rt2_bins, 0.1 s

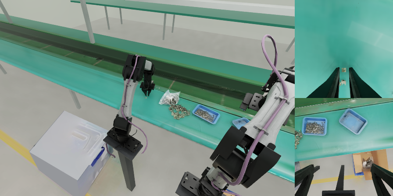R 271 -275 307, 48 1 -88, -2 -100 -2, 90. L 403 346 13, -2 -1 -100, 37 -93 0, 15. Camera -301 -134 736, 62 42 -67, 57 -82 0

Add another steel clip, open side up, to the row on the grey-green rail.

0 128 128 128 128 128 128 0 128 128 128 128 128 128 250
